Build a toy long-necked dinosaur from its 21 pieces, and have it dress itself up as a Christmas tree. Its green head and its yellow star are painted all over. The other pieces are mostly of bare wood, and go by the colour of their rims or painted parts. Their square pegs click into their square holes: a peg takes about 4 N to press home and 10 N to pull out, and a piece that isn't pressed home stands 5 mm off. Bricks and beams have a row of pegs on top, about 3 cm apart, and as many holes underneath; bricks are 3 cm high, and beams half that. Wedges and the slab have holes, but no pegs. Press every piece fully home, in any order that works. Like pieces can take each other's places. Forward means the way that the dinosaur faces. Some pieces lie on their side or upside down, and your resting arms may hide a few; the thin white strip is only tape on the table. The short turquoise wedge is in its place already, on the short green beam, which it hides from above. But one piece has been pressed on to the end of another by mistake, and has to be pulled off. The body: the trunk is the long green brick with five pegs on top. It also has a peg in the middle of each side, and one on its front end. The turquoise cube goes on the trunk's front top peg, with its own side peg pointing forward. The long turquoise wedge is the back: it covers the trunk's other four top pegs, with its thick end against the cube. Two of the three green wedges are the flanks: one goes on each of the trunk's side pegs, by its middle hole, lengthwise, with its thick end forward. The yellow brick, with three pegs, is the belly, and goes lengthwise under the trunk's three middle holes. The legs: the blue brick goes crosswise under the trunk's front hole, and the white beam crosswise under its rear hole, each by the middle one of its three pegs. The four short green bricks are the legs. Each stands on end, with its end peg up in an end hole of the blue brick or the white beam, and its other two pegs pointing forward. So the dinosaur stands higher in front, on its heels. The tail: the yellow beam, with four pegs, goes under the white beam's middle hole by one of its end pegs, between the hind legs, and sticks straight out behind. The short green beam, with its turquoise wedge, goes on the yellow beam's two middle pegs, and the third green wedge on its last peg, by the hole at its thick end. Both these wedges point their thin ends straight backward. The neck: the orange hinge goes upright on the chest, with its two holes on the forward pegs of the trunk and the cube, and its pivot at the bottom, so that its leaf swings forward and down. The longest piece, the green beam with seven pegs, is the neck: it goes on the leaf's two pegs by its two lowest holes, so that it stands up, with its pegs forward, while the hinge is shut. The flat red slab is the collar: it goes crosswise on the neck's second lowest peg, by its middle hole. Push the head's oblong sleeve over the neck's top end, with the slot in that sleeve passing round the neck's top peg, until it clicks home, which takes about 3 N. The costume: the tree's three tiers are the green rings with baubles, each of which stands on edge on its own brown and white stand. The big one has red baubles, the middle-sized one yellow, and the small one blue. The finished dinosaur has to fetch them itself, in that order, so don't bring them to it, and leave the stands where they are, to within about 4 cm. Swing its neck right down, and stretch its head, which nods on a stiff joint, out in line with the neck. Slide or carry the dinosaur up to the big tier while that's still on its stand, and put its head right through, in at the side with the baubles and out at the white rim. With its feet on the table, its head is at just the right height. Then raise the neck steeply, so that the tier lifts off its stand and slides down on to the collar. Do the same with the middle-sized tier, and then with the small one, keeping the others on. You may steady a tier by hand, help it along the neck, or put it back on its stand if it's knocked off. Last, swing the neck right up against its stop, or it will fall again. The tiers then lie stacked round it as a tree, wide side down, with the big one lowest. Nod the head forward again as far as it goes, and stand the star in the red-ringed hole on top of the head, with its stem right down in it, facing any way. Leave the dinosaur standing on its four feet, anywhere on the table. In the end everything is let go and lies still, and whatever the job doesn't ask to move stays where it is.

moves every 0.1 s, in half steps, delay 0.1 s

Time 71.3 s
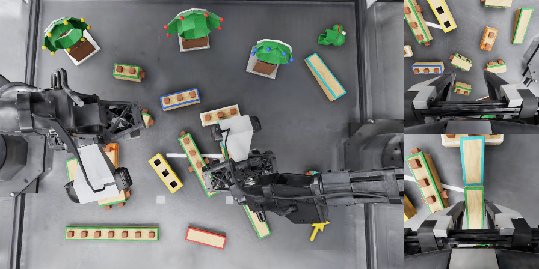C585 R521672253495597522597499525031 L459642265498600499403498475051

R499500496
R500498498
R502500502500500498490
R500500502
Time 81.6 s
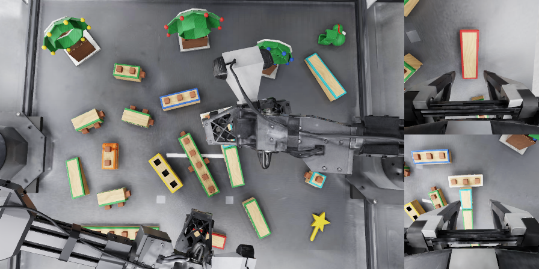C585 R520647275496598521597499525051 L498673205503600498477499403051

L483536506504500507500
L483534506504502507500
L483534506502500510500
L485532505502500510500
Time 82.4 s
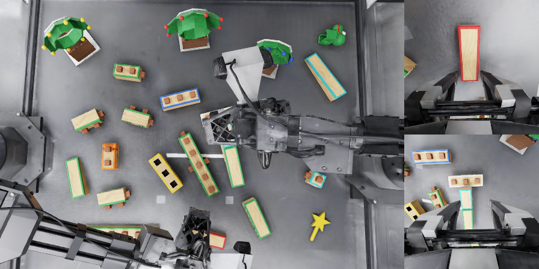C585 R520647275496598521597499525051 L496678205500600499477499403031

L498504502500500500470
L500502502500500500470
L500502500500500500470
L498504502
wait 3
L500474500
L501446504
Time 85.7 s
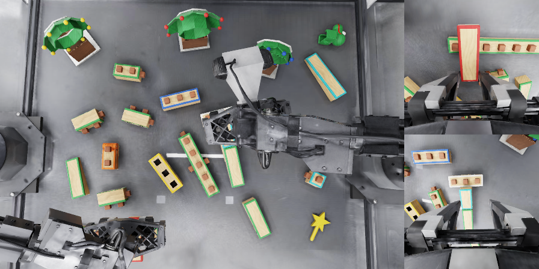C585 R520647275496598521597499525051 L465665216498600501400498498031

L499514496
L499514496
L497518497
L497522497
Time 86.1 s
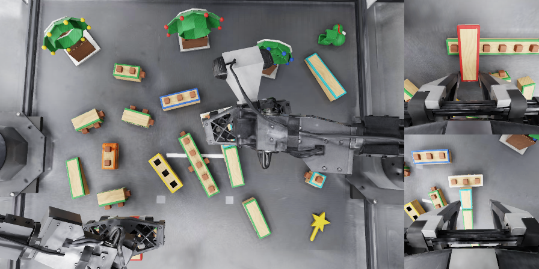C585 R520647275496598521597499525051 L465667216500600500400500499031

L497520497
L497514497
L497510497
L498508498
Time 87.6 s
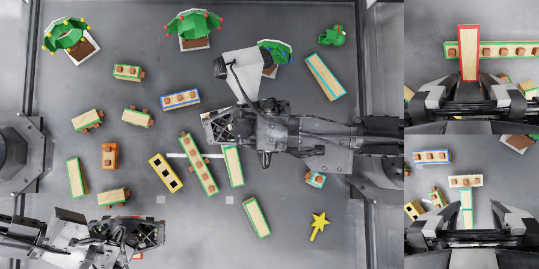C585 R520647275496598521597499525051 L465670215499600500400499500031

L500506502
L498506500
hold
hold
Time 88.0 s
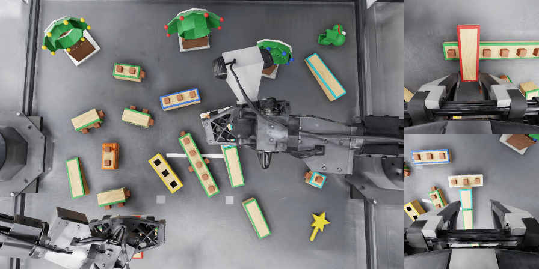C585 R520647275496598521597499525051 L465671215499600500400499500031

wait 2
L498502502502500502490
L501504504504500501490
L501504504
hold
L500498500
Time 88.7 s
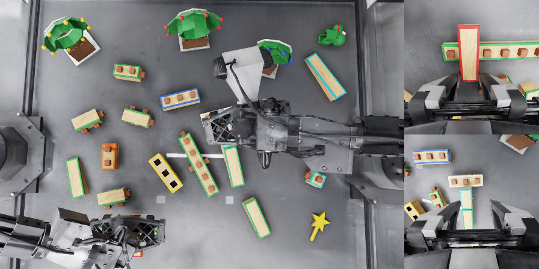C585 R520647275496598521597499525051 L464672216498600502400498501031

L498496498
L499498496498500500490
L501498494
L505500495498500498490
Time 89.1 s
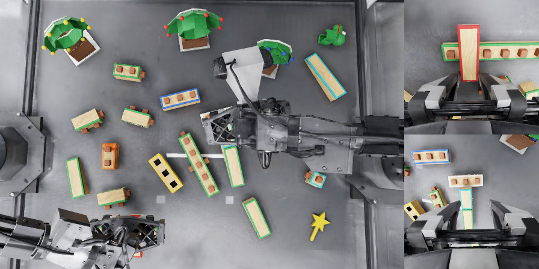C585 R520647275496598521597499525051 L464672215498600502400498500031

L508500498
L507500503501500496490
L508498507
L503498503502500500490
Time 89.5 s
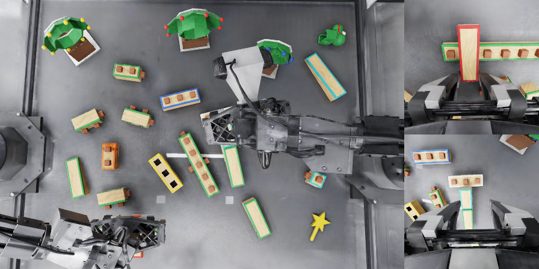C585 R520647275496598521597499525051 L465672215499600502400499500031

L496500501
L498504500
L500510500
L498514500
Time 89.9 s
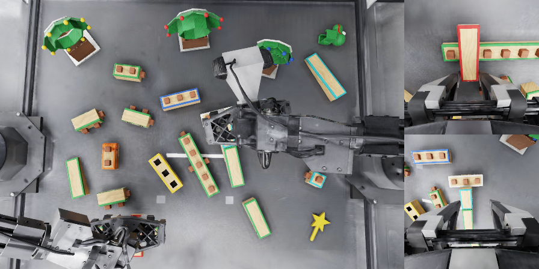C585 R520647275496598521597499525051 L465673216499600502400499500031

L495518503500500502490
L495520503
L493518504501500504490
L500500500500500500490
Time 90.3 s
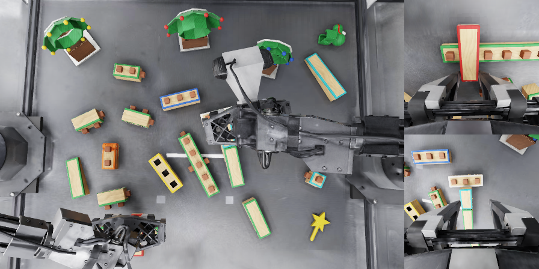C585 R520647275496598521597499525051 L465674216499600502400499500031

L500500500
hold
hold
L498500502
L498496500
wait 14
R525506484498488498505 L502500500500500498522
R548512467495476495500 L502500500500500500522
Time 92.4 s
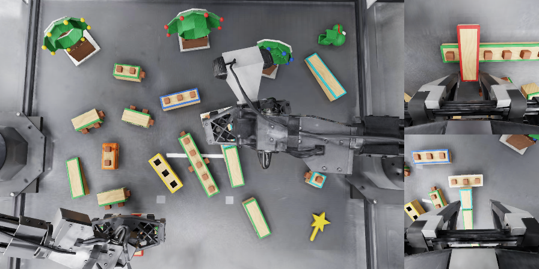C585 R521648275496598521596499526053 L464674216498600502400498500033

R557512459495472495500 L502500500500500500519
R562514456493470495500
R568518454493468495500
R564520457493472495500
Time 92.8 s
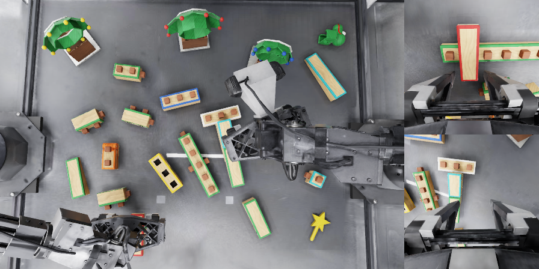C585 R530649268495598517591497542055 L464674216498600503400498500051

R564520457492472493500 L502480500
R568522454492468493500 L504458499
R566520457492470493500 L504448499
R566520455492470493500 L505444497
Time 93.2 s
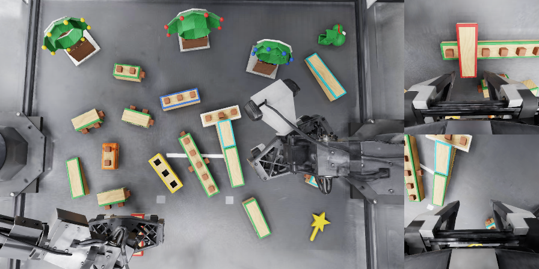C585 R542652259495599511580497560055 L464669216498600503400498500051

R569524452492470492500 L507442496
R562524456494472493500 L507444494
R564524453494470493500 L505464497
R567526451492468492500 L505482497
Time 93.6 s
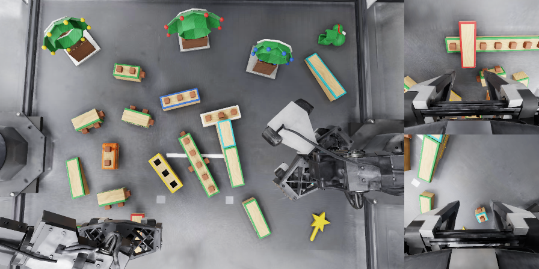C585 R551654252496600508569497572055 L464662216498600503400498500051

R565526453492470492500 L505490495
R565530459494472491500 L505492495
R560532466494474491500 L505494497
R555530472494478491500 L505496497
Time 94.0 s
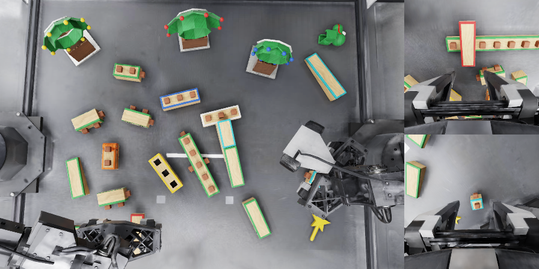C585 R561657244498600503555499584055 L464661216498600503400498500051

R541524481496484493500 L505496497
R528528488499490494500
R523532491499494494500
R519534494499494494500
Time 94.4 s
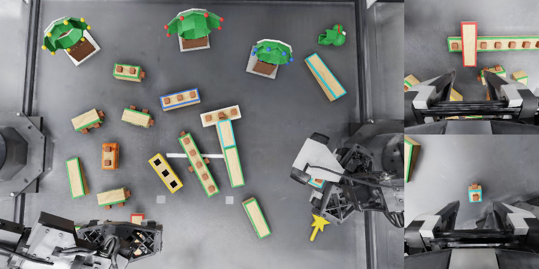C585 R567661241499600501547500589055 L465660215498600503400498500051

R517532494499496494500
R518530496501496494500
R516528497501496494500
R516530497501496494500
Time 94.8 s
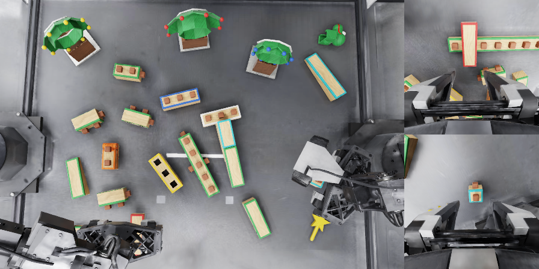C585 R568664240498600500544501590055 L465660215498600503400498500051

R518530496500496492500
R514524497499498494500
R514518499501498494500
R513516501501500494500
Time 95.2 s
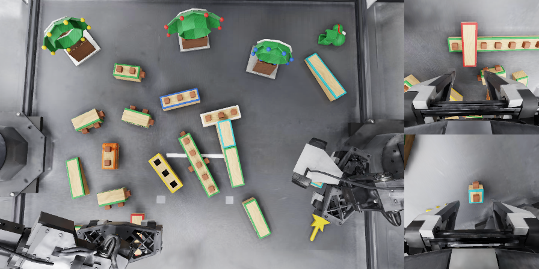C585 R569666239498600500543501590055 L465660215498600502400498500051

R511514502501500494500
R511512502501500494500
R510512500501500494500
R508510500
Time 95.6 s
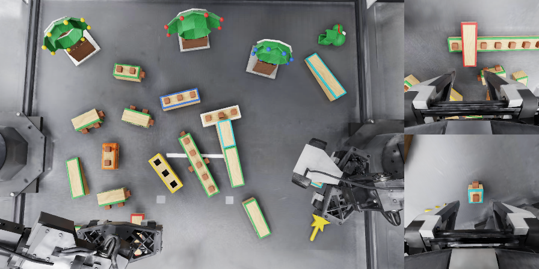C585 R570667240500600500543500590055 L465660215498600503400498500051

R506508501
hold
hold
hold
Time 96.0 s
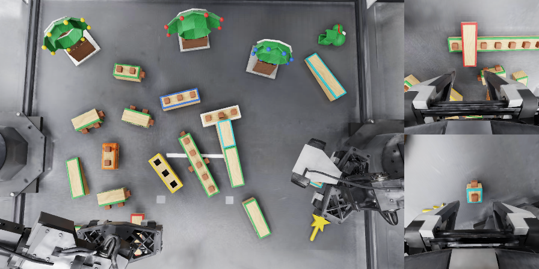C585 R571668240501600500543500590055 L465660215498600502400498500051

hold
R500506500
R502514500
R498518500
R500520500
R500520500
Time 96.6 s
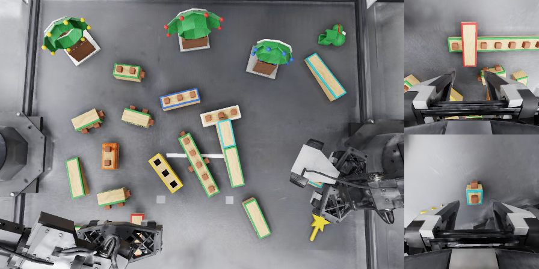C585 R571670239501600500543500590055 L465660215498600502400498500051

R500520500
R500518500
R498518500
R500514502
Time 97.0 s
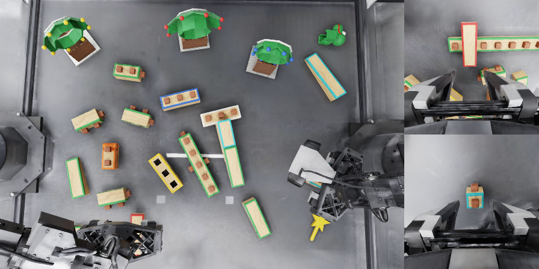C585 R571674239501600500543500590055 L465660215498600502400498500051

R500514502
R500514502
R500512502500500500500
R500506502
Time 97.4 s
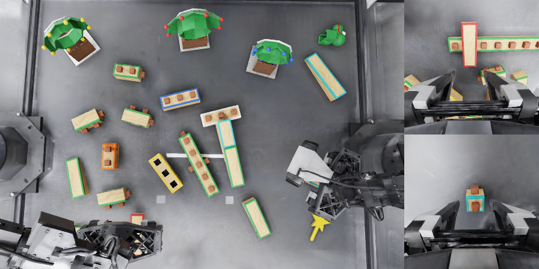C585 R571676239501600500543500591055 L465660215498600502400498500051

hold
hold
hold
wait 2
R500500502500500498460
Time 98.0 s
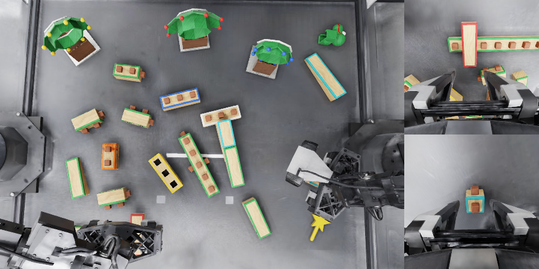C585 R571676239501600500543500591055 L465660215498600502400498500051

R500500500500500500460
R498500500500500500460
R498500500500500500470
R498500498500500500470
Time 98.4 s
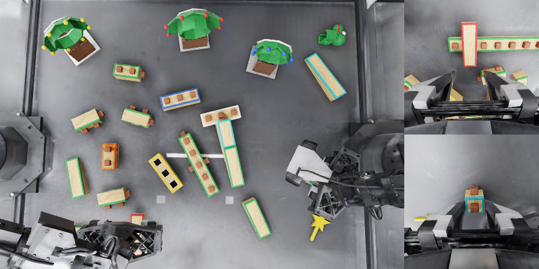C585 R571676240502600500542500591031 L465660215498600502400498500051

R498500498500500500470
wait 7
R498472500
R500446500
R478434501500506502490
R455436502498510502490
